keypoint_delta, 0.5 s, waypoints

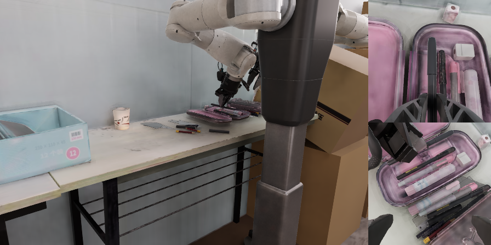R 320 173 1302, -46 89 -7, -14 0 99, 82. L 178 256 1262, -19 86 48, 77 -17 61, 9. Camera 315, 0 26 97, 100 -1 0

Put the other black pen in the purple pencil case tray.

R500500500500500501500500501 L506536504512497509488503491
